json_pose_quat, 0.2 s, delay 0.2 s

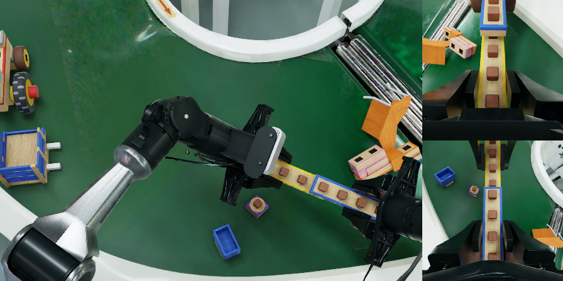R 346 -139 183, 38 56 -73, 92 -21 32, 31. L 379 -22 165, 7 -74 -67, -93 20 -32, 31. Camera 10 22 1019, 42 9 -90, 20 -98 0
{"right": {"position": [0.346, -0.139, 0.183], "rotation": [0.087, -0.693, -0.622, -0.354], "gripper": 0.031}, "left": {"position": [0.379, -0.022, 0.165], "rotation": [0.199, 0.525, -0.749, 0.353], "gripper": 0.031}}

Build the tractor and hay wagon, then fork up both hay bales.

{"right": {"gripper": 0.000}, "left": {"position": [0.375, -0.022, 0.171], "rotation": [0.191, 0.536, -0.742, 0.356], "gripper": 0.000}}
